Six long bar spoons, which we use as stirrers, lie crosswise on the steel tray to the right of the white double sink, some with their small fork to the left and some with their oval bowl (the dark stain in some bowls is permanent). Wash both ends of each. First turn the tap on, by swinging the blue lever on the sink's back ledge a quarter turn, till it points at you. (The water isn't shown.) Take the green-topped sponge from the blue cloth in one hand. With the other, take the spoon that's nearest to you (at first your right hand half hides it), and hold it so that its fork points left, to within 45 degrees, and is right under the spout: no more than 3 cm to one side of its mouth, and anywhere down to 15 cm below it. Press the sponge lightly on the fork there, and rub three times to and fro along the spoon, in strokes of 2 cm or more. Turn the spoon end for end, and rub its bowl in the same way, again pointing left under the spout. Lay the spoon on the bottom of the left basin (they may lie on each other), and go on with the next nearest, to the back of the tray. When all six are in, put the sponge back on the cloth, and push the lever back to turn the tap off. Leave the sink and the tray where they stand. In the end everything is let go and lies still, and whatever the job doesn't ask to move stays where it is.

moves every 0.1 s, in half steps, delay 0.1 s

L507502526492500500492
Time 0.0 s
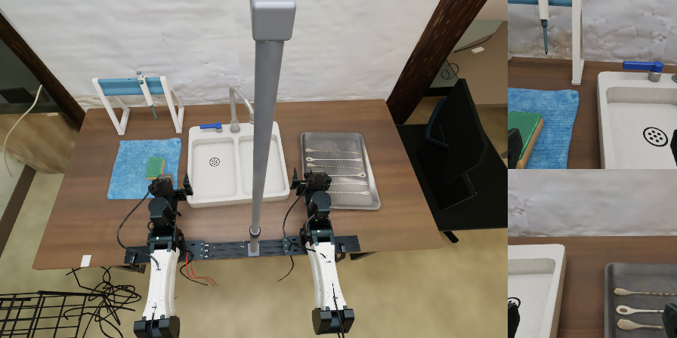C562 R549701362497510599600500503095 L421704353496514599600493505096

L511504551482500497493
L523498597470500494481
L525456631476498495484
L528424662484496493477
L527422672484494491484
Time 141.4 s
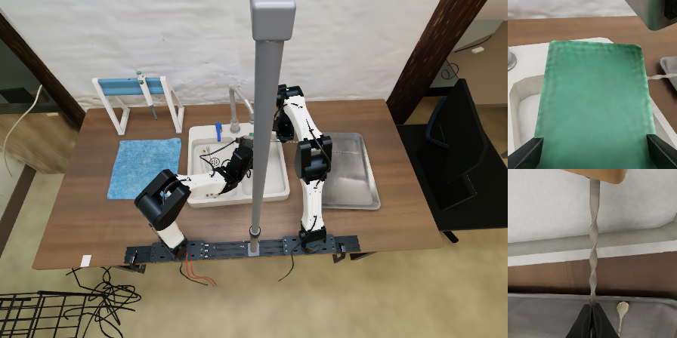C562 R528710397502600497502503600005 L495711386535545582594480471056

R492486498504500504497 L452538490485502511490
R496484498 L515532487487504513490
R496484498 L563526485487504511490
R496486498 L585520486488504509490
R492484500504500504497 L533526486488504509490
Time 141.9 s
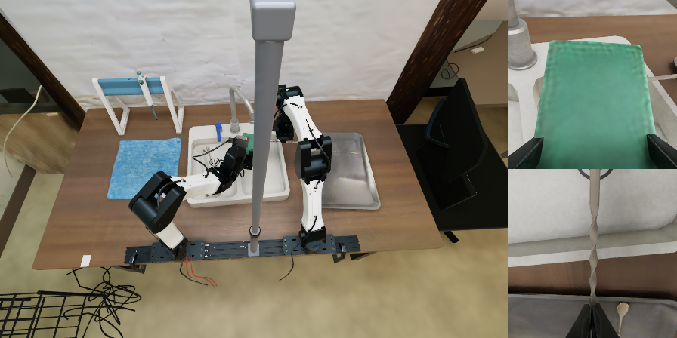C562 R528710397503600497502503600005 L491711387533545583595481473056

R490484499504500506497 L473534487488504509490
R490486499504500506497 L420504492488502509490
R490484501506500506497 L398474491486504509490
R492484502506534504497 L416436492488502509490
R496486504506568502497 L452406490492506508490
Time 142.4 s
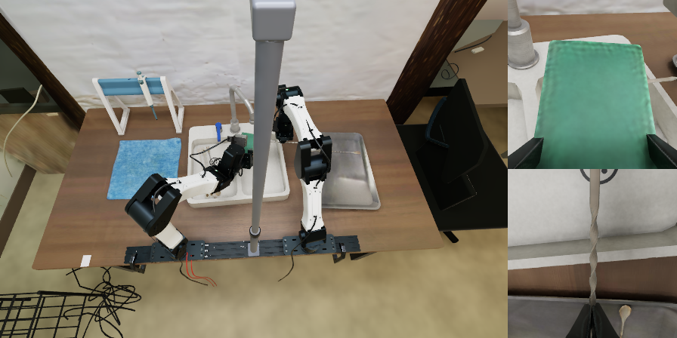C562 R527710397501600496503504600005 L486708387532548582595481474056

R500484504506612498497 L489424489494510506490
R502486504506642498497 L500448492496510504490
R504486504506660496497 L498482492496508504490
R504488504506670496497 L498492492496506504490
R504488504504676496497 L500482496
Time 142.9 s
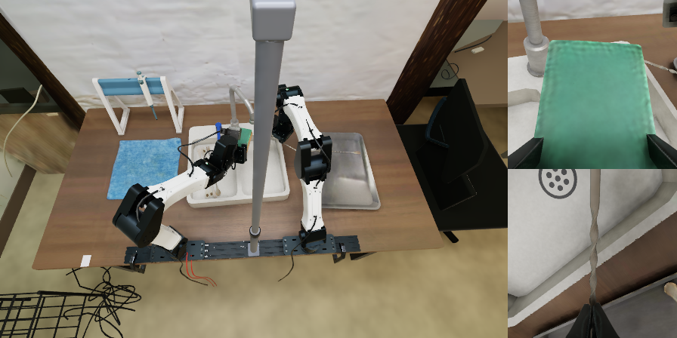C562 R526710397499600496565503576005 L482700386532552579595482473056

R504486502504678496497 L500478498
R504488504504680494497 L502474500
R504488504504680494497 L502474500
R506486504504680494497 L504474500504504498490
R508488504504680494497 L504476502504504498490
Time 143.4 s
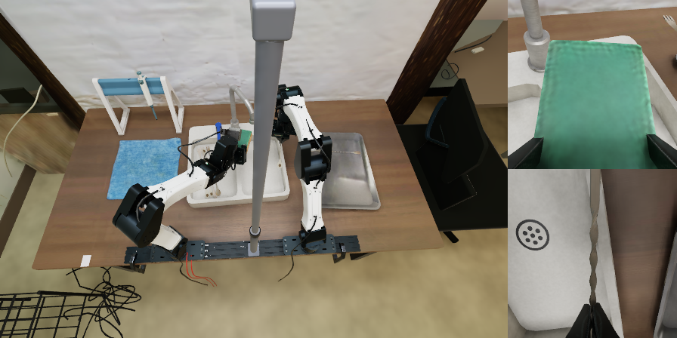C562 R526710397499600496598501482005 L482701385532554578595483473056

R508488504504680492497 L504482502504504498490
R510488505504680492497 L506490502504504498490
R510488505504666492497 L506496502504502498490
R510488505506652492497 L506504504
R510488505506606492497 L504506502
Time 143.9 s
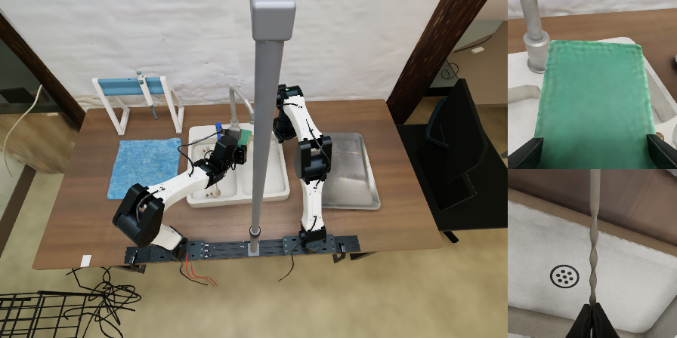C562 R526710397498600495535496406005 L482701385532553579595483473056

R510488505506566492497 L504502502
R512488505506534492497 L504494502
R512488505506520494497 L504490504
R512488505508512494497 L504492502
R510488505508508494497 L504492502
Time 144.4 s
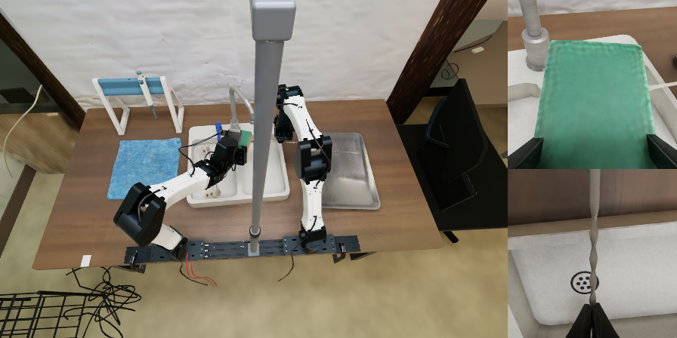C562 R526710397498600495501495400005 L482702385532553579595483473056

R510488505508506492497 L502492502
R512488503506504492497 L502494502
R512488503506504492497 L502494502
R512488503506504492497 L502494502
R512488503506504492497 L502494502
R512488503506502492497 L502494502
R512488503506502492497 L502494502
R512488503506502492497 L502496502
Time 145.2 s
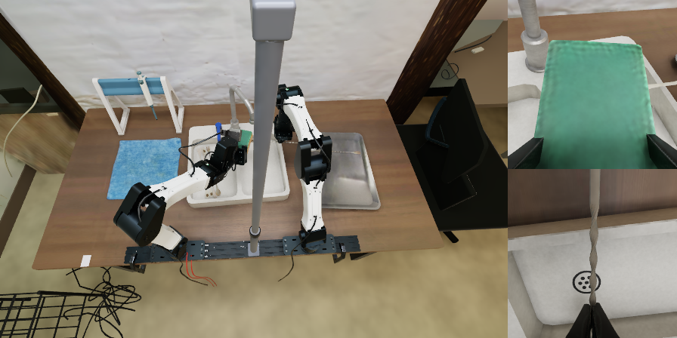C562 R526710397497600496499496400005 L483702385532552579595483473056

R512488503506502492497 L500496502
R512488503506502492497
R512488503506502492497
R510488503506502494497
R508490502506502496497
R504496502
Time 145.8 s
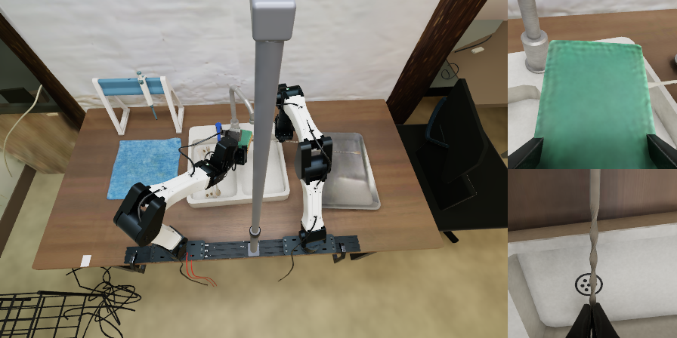C562 R527709397499600498499498400005 L483702385533552579595483472056

hold
R502506500
R502506498
R502506498
R502504498
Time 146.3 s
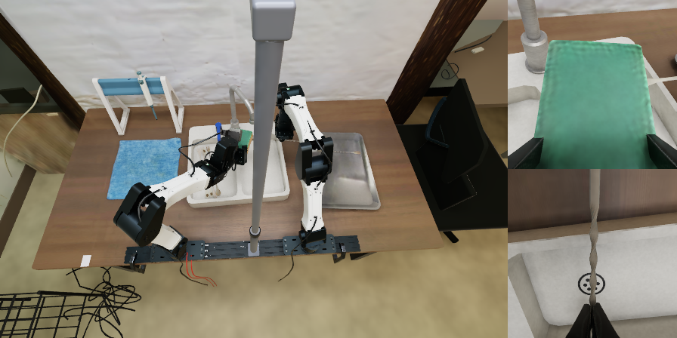C562 R527708397500600499498499400005 L483702386533552579595483472056

hold
hold
L528538497500502498490
L550580497
L578586494
L590564493
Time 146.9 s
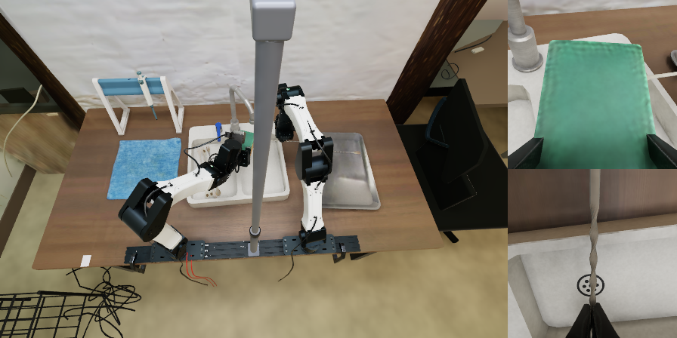C562 R528709397502600499498499400005 L487707386534551579594483470056

R488496501500498506497 L532538494
R478494499499498512497 L478536493
R478494499499498512497 L426540492490500501490
R480494499499498512497 L404544489488500505490
R486494499500498508497 L451544487488500509490
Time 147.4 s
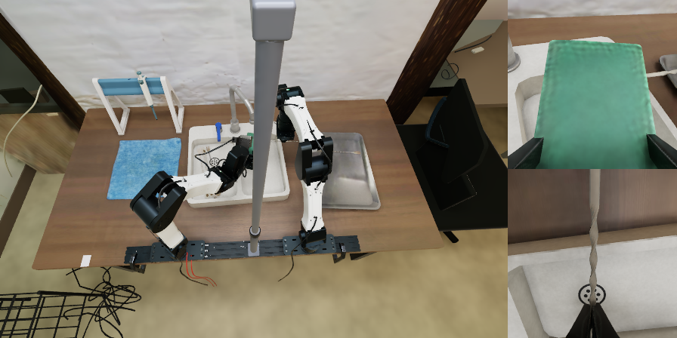C562 R529709397504600499498499400005 L491710387537545581593480469056

R494494500 L511540485485500511490
R496494500 L559534481487500511490
R496494500 L583530482486500509490
R494494500 L529538481486500509490
R494494500 L463546486486498509490
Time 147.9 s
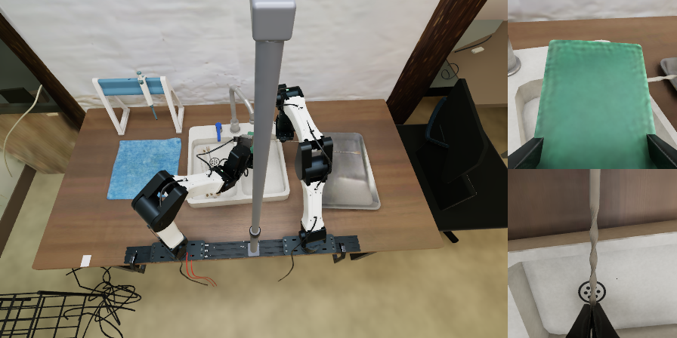C562 R528709397503600499498499400005 L496709387536544582593481469056

R492494500 L414552490486498509490
R494494502 L392554488483498511490
R496494502 L445550487483498513490
R500496502 L511544483483500513490
R502496500 L559540479483500513490
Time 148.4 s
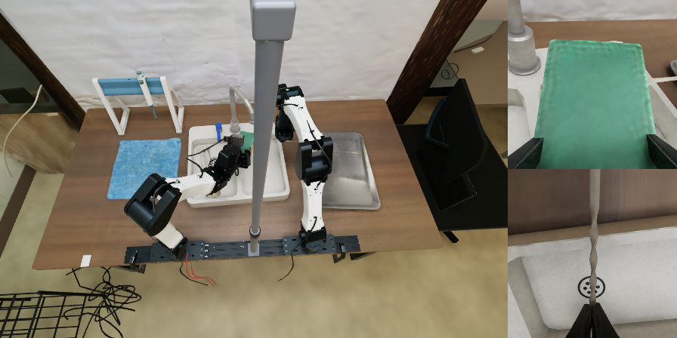C562 R527709397501600499498499400005 L486710388536544583593480471056

L583536478483502511490
L529542481484500509490
R496498500 L463550484484498509490
R496498502 L415556488484498509490
R496498502 L393560486483498511490
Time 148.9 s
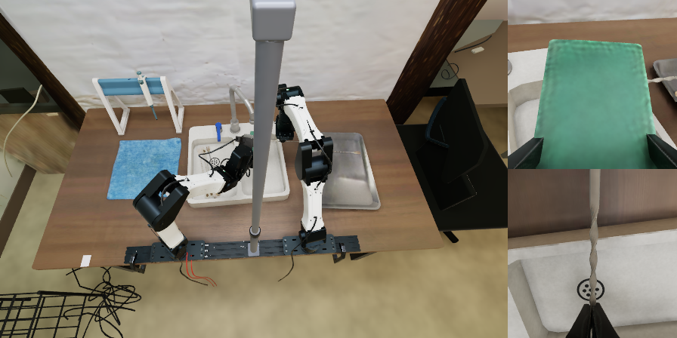C562 R528709397502600499498499400005 L495708387538543582593480468056

R498498502 L445554485481498513490
L511546483483500513490
L559540479483500513490
L583536480483500511490
L529542481484500509490
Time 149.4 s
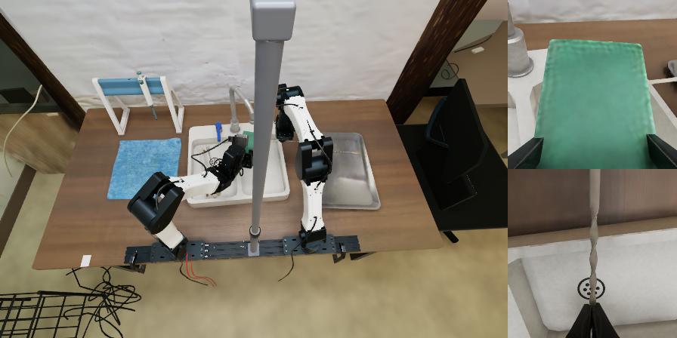C562 R528709397502600499498499400005 L492709388535544583594481470056

L463550484484500509490
R497502482502494502497 L415524486484498509490
R498506464504490502497 L393494486481498511490
R500514418510480501497 L384472488483492513490
R504520386516470499497 L393456486488490509490
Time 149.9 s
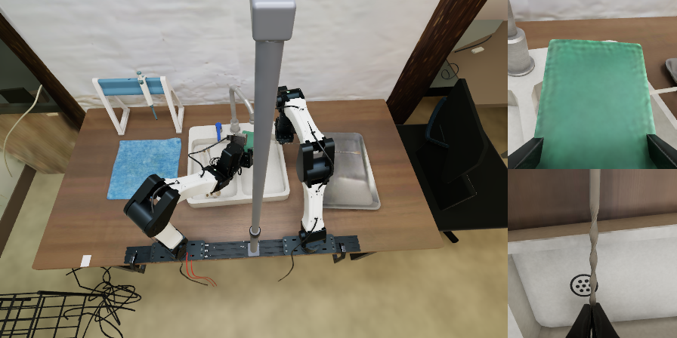C562 R527710393499600498501499400005 L486706387535546582594480471056

R488528375522454497497 L395462483488490507490
R472532388528442499497 L391470484488488507490
R432534424526424497497 L385488486490486505490
R403534447522410495497 L381500486490486505490
R377528484520402493497 L381512484492488504490
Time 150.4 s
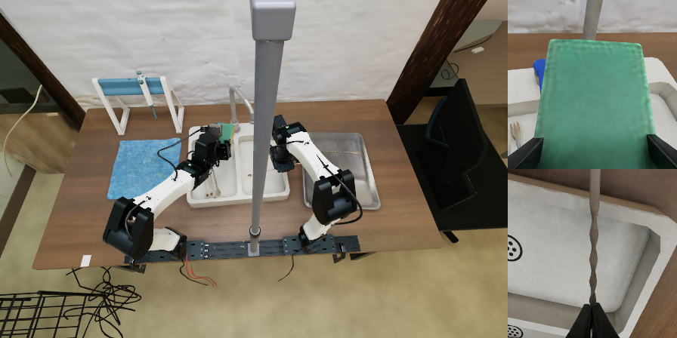C562 R519711365493599507536509407005 L464696388525548584597481482056

R370526499518400493497 L383520484490488503490
R369524519516402493497 L389520484492490504490
R362522537516400497497 L393514484494490502490
R361522553516400505497 L393512484496492502490
R363524559514400509497 L393512484496492500490
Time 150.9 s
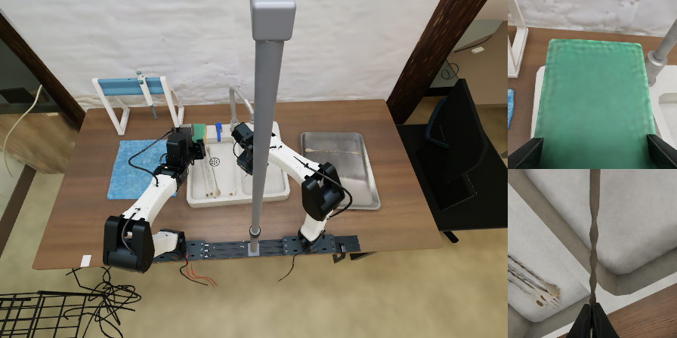C562 R490711363484598509585519451005 L437697387513550586598482496056

R366526567509402514497 L395510487496492500490
R366528571505402518497 L399510487496492500490
R368530569499400520497 L401510487496494500490
R373534564493400520497 L400512489496494498490
R422540532491428510497 L440512493
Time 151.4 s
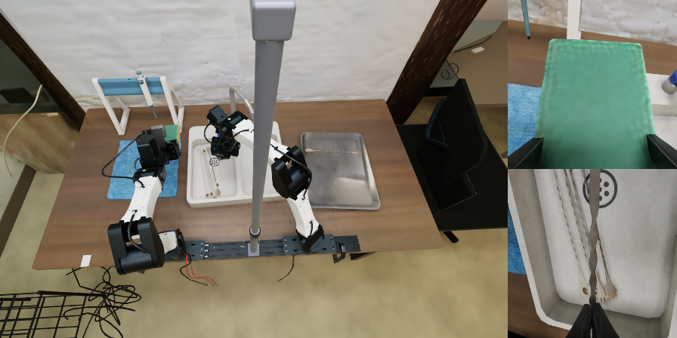C562 R460709378464593500593536509005 L412698385501550586598482509056

R476546501490456497497 L480504499
R521548475487478487497 L508492502502508500490
R519536487491490490497 L512490503502508500490
R510536503496496492497 L508490502
R508534508498500494497 L508490502
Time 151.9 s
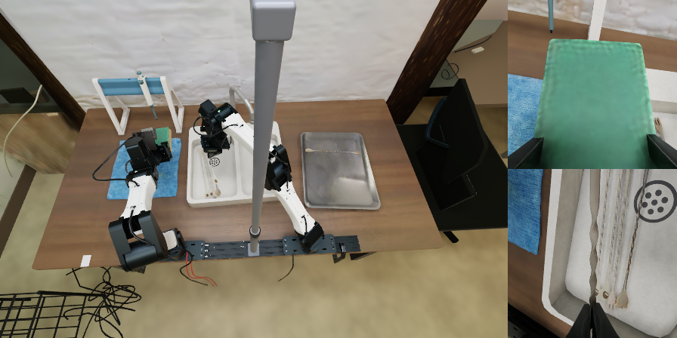C562 R452711379461591488586541531005 L406700384501552586598481511056

R505534512498500494497 L506492502
R505534512498502494497 L506490502
R505534512498502494497 L506490502
R505536514498502494497 L506490502
R505536514498502492497 L506490502
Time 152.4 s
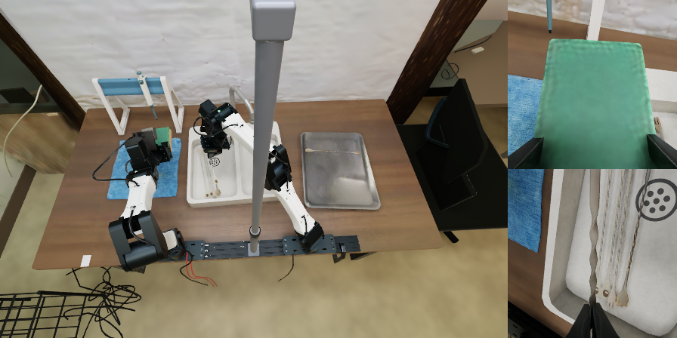C562 R452710379461591487586541532005 L406700384501552586598481510056

R505536514500502492497 L506490502
R505538514500502492497 L504492502
R505546514498502492497 L504492502
R505546514498502492497 L504494502
R507546512498502492497 L502498500
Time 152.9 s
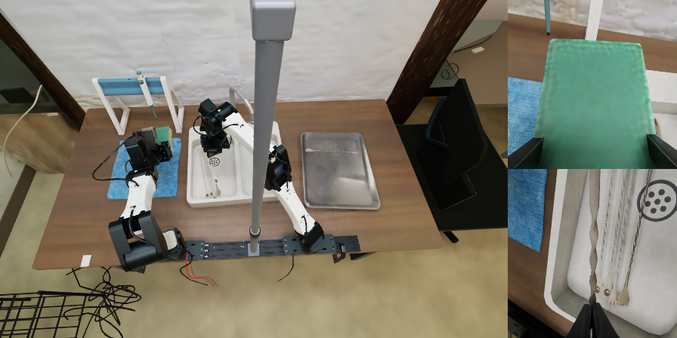C562 R452709379461591487585541532005 L406699385502551586598481509056

R507546512498502492497
R507546512497504490497
R505540514498504492497
R505538514498504492497
R505540516500504492497
R503540516500502494497
R503540516500504494497
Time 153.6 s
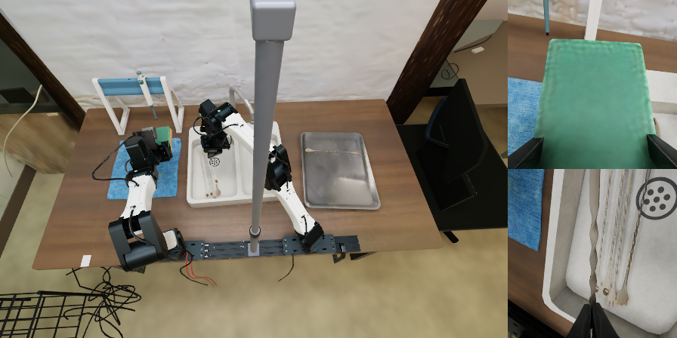C562 R452710378461591487586541532005 L406699385502551586598481509056

R505540514498504492497
R505540514498504492497
R505540514498504492497
R505538514500504492497
R505560516501504488497
R505582516503504482497
R507622514505504472497
R509654516510504462497
R507674518514504459497
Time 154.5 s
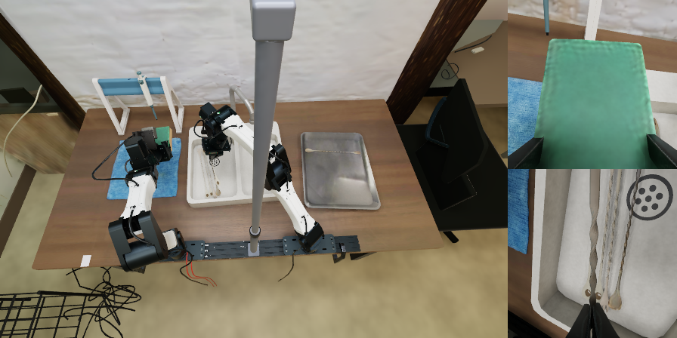C562 R454716379466593487588537532005 L406699385502551586598481509056

R505684518516504457497
R509668520514504461497
R513644523514506467497
R517616523511506475497
R517598519511506479497
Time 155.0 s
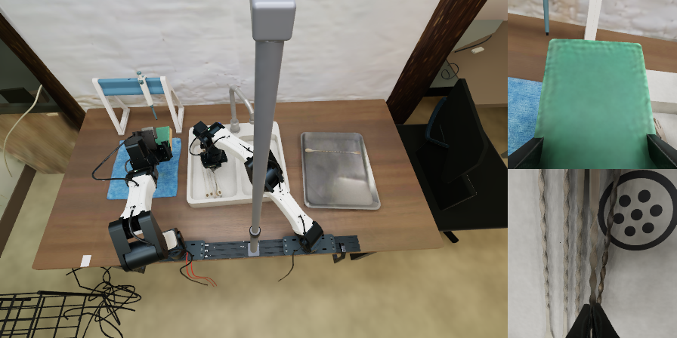C562 R452739379482598492592520535005 L406699385502551586598481509056

R515582515507506480497
R516576509505506482497
R516568505503504484514
R516558507503504486512
R518558505503504486509
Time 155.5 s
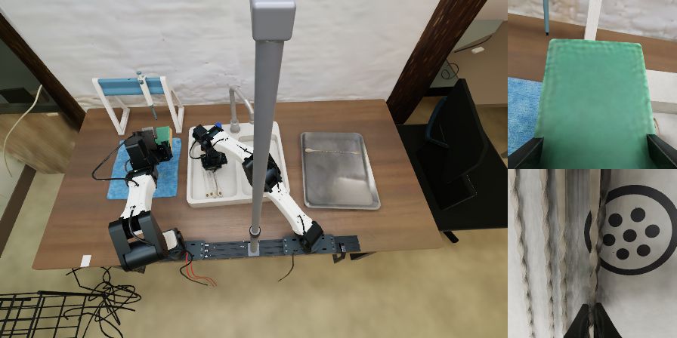C562 R452743380484599495593516534011 L406699385502551586598481509056

R518558503503504484500
R520558503501504484500
R520558503501504484500
R522532497501504486500
R524506491501504488500
R529456481499504490500
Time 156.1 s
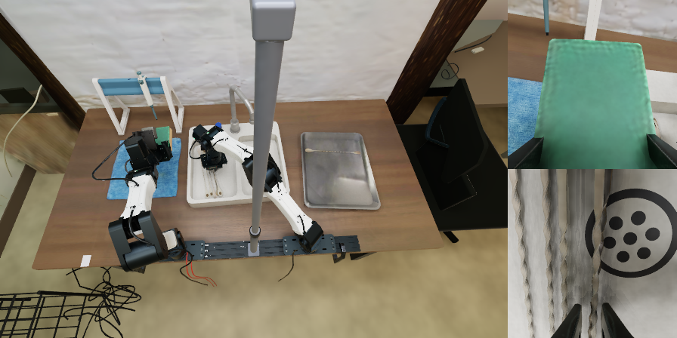C562 R452743380484599495593516534016 L406699385502551586598481509056

R533406474498506494500
R558378459504524496500
R579372448508542498500
R616416434508566494500
R629462441512584493500
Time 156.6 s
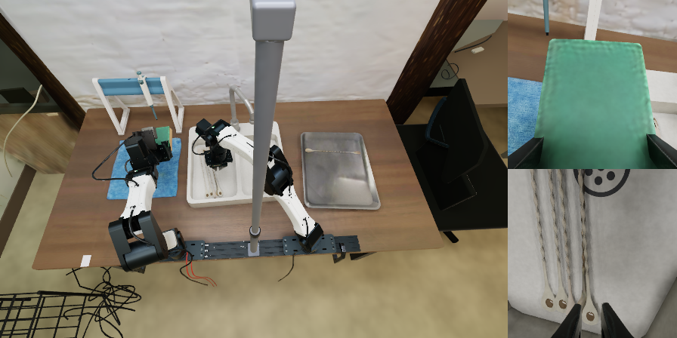C562 R462723371484599495596517524016 L406699385502551586598481509056

R642504459513590489500
R645518483513592489500
R652518512515586489505
R661516528515582489505
R666518535513572489505
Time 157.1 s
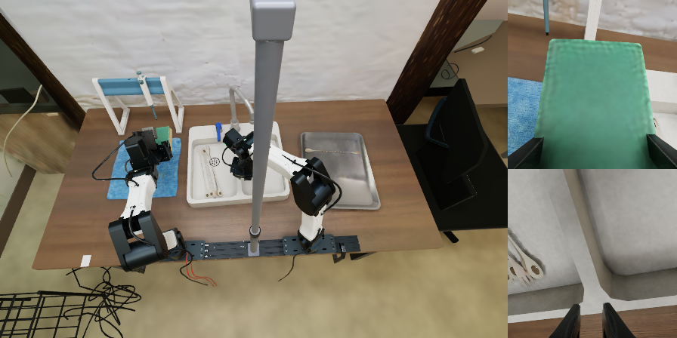C562 R490718359487599503596513477018 L406699385502551586598481509056

R667520533509564488500
R668524537505560486500
R668526539503558486500
R666528549499556486500 L526498499500504500490
R666528553497554486500 L552496501500508500490
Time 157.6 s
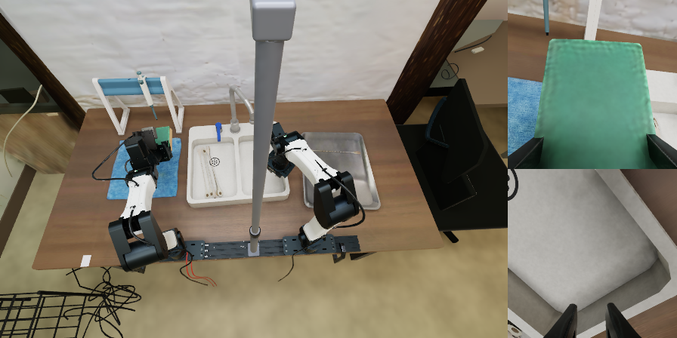C562 R522717365490599510577514438022 L407699385502551586598481509056

R657528566493554486505 L596496499500514500490
R650530576491552486505 L620500496498514500490
R644532589487552487505 L633506493496512498490
R644534585485554487500 L629514491494508498490
R644534583483556489500 L621518492492506498490
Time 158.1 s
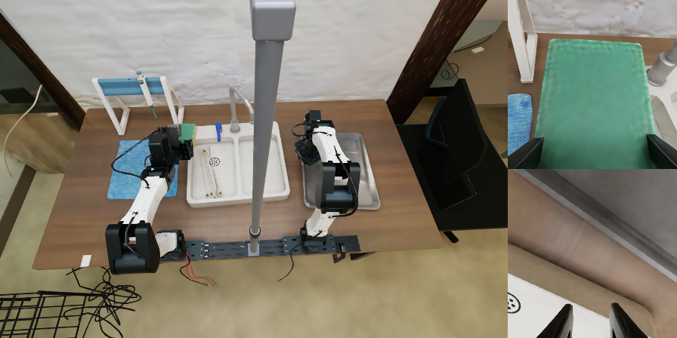C562 R551718381495599511549512414027 L433695386519549585598482488056

R644536577480560491500 L618516494492504500490
R643540571478560493500 L618514502494504500490
R641546565476560493500 L620510506496504500490
R626566550476552495500 L618510510496502500490
R610584538474544495500 L616508512500502500490
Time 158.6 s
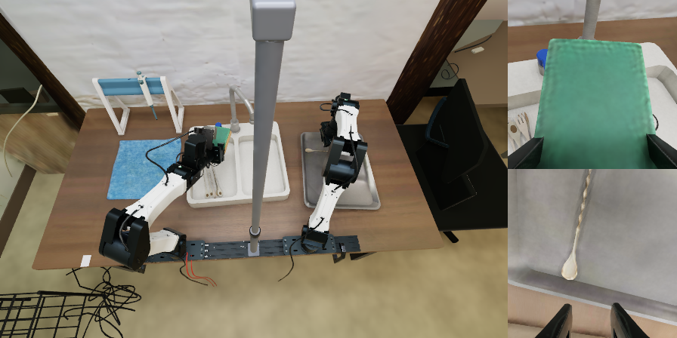C562 R578719403497599510515510402028 L464696384533552579594482472056

R587606518474532497505 L595522515502498500490
R572620510476522495505 L575540516502494500490
R546598492478514495500 L533536518502488498490
R533570488482510493500 L507518518502486498490
R527544489488508491500 L489498517504486496490
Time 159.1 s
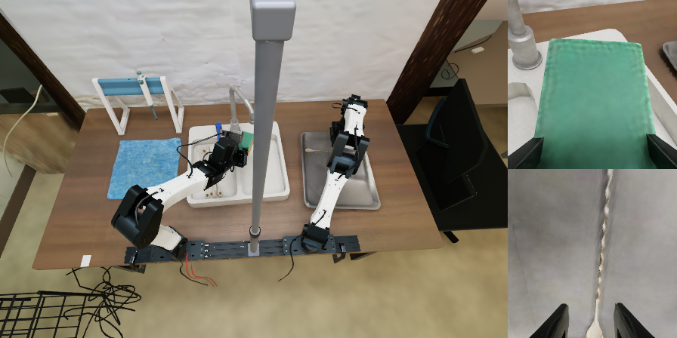C562 R589732410495600503500503400032 L484702383538554575592483466056

R525534489491506490500 L487496515504486498490
R525538487488506491500 L487500513502488498490
R525538487488506491500 L489500513502490498490
R523538487488506491500 L489502511502490498490
R523538485488506491500 L491502512502490498490
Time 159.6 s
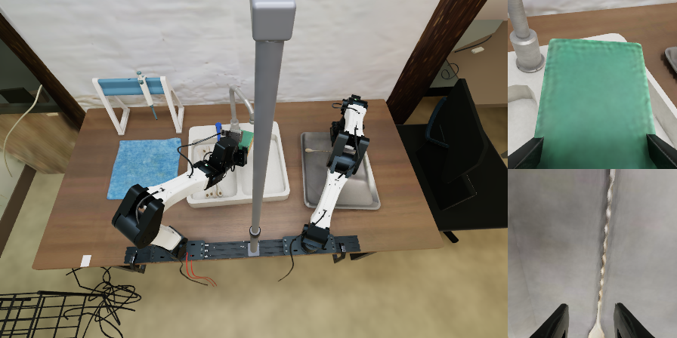C562 R590732410495600504500504400032 L484701384537552577593482467056

R523538485488506491500 L489502511502490498490
R523540485488506491500 L489504511502490500490
R523540485488506491500 L490504509502492500490
R523538485488506491500 L490504509500492500490
R523538485488506491500 L491504510500492500490
R523540485488506491500 L491506510500492500490
R523538485488506491500 L490506509500492500490
R523540485488506491500 L490508509500492500490
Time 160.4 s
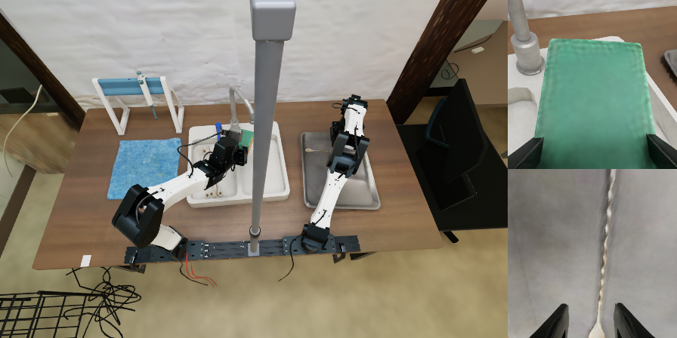C562 R590732410496600504500504400032 L484701384537552577593482468056

R523538485488506491500 L490508509500492500490
R523540485488506491500 L490508509500492500490
R523540485488506491500 L490508509500492500490
R523540485488506491500 L490508509500492500490
R523538485488506491500 L490508507500492500490
R523540485488506491500 L492508506500494500490
R521538485488506491500 L496508504
R519538485488506493500 L496508502
R519538485488504493500 L496510502
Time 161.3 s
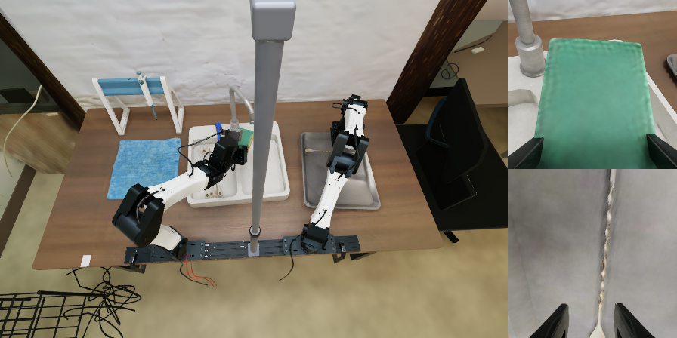C562 R590732411497600504499504400032 L483700385536551579593482469056

R517538485488504493500 L496510500
R517538485488504493500 L496510500
R521554481488506493500 L496510500
R525570479488506495500 L496510500
R525586479488506495500 L496510500
R523592483490506493500 L496510500
R519588487492504494500 L496510500
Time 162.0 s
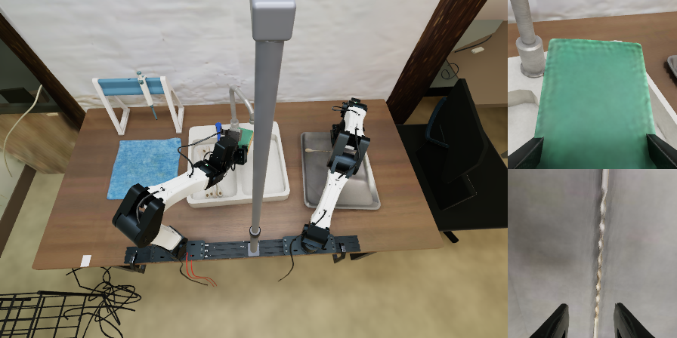C562 R591737409497600503498503400032 L483700385535550579594482470056

R517582489492504494500 L496510500
R516572491492504494500 L498510500
R516568491492504494500 L498510500
R515568487490504493496 L498510498
R513570483488504495500 L498508498
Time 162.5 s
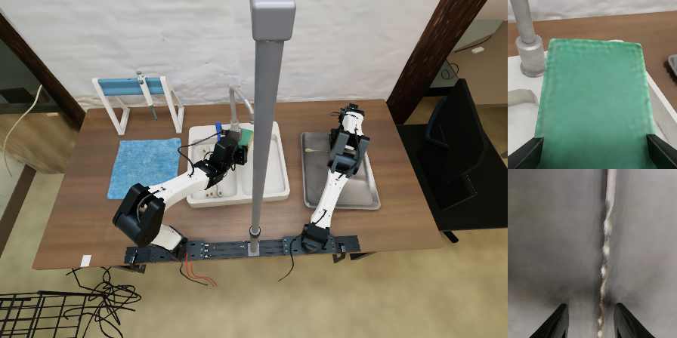C562 R592744410497600504498504400032 L483701385535551579594482470056

R513572483488504495495 L498508498
R513576483488502495500 L496508498
R513578481488502495493 L496508498
R511578481488502495494 L498508498
R511578483488504495476 L498508498
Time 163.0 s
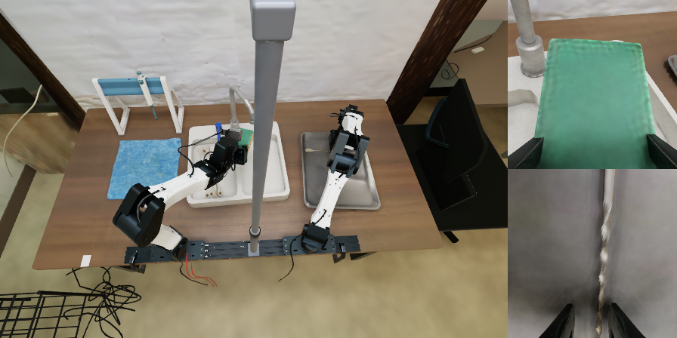C562 R592745409498600503498503400024 L483701385535551579594482470056

R511578485490504495478 L498508498
R510578491492502496493 L498508498
R510576491492502496500 L498508498
R510576491492502496500 L498508498
R510578491492502496500 L496506498
R510558491492502496497 L498506498
R510538491492502496497 L498506498
R507498488492498496497 L498506498
R501458486492494496497 L498506498
R479414479494476496497 L498506498
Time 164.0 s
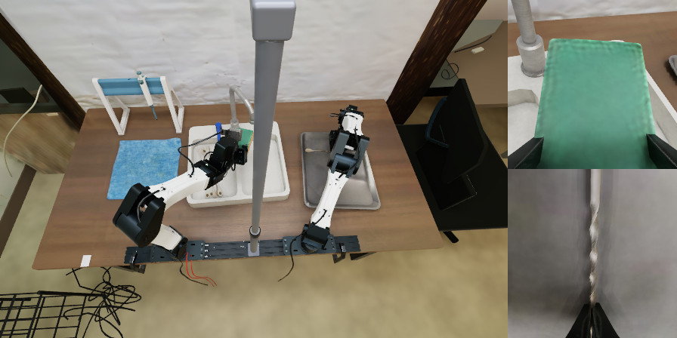C562 R592745408498600501498501400004 L483701385535551579594482470056

R458378468494460496497 L498506498
R432364458494428496497 L498506498
R410362461496400494497 L500506498
R400396465496374494497 L500504498
R402432463494362494497
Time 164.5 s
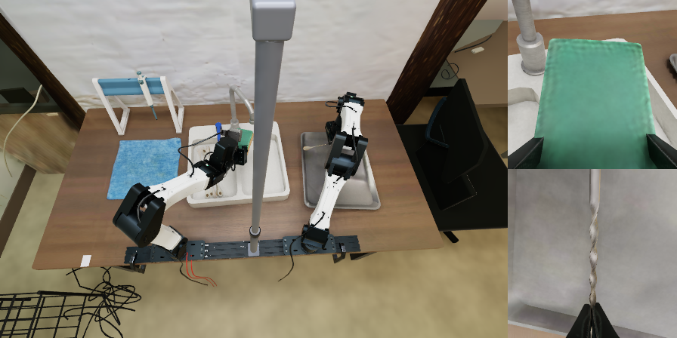C562 R582723406498600503533503406004 L483701385535551579594482470056

R410464465492354494497
R416484466490352493497
R417490470492350494497
R419488474496348494497
R419484476498348494497
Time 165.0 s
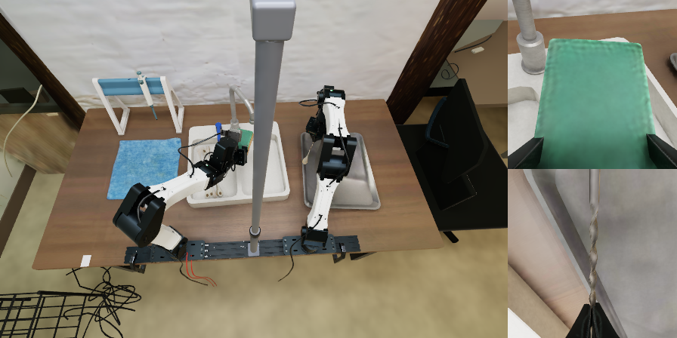C562 R561715403497600500594503467005 L483702385535551579594482470056

R419480478500348494497
R419482480500346494497
R421484478498346494497
R421484478498346494497
R423482480500348494497
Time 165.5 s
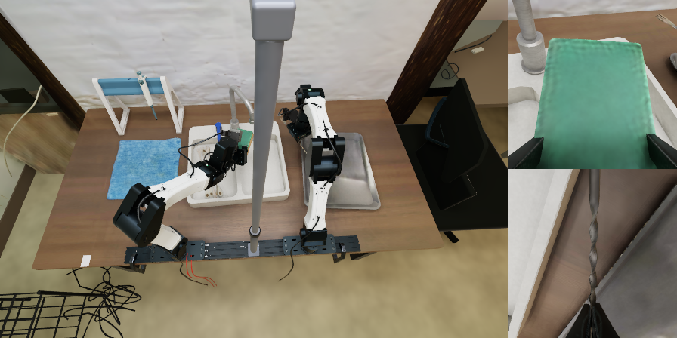C562 R542712400497600500582503557005 L483702385535551579594482470056

R423476484502348494497
R421476486502348494497
R451484487500390494497
R481498489496434494497
R505510490494468494497
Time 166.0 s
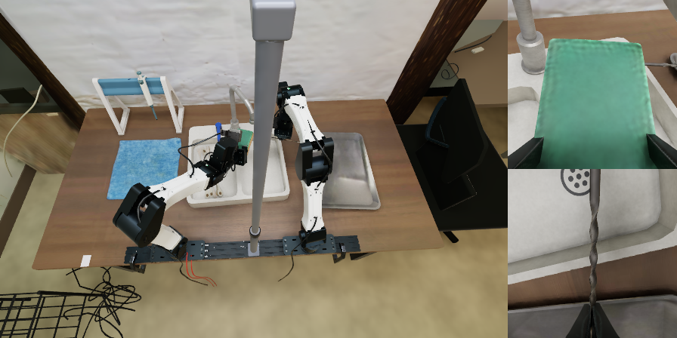C562 R525707398497600502511499599005 L483702385535551579594482470056

R514512493494486494497
R512512495494494494497
R512512495494498494497
R512512495494498494497
R512512497494500494497
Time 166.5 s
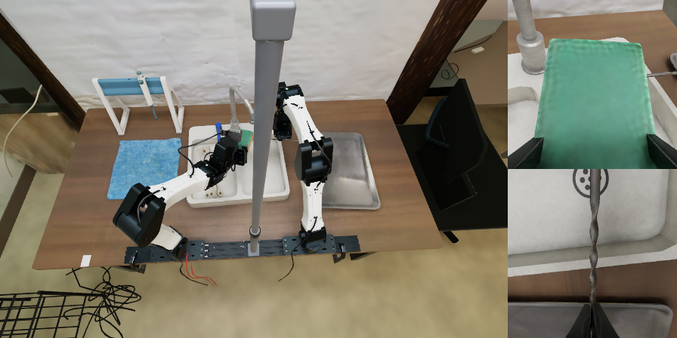C562 R524707398497600501501499600005 L483702385535551579594482470056

R512512497494500494497
R512512497494500494497
R512512497494500494497
R512514497494500494497
R512514497494500494497
R512514497496500494497
R512514497496500494497
R512514497496500494497
R512514497494500494497
R512514497494500494497
R510514497496500494497
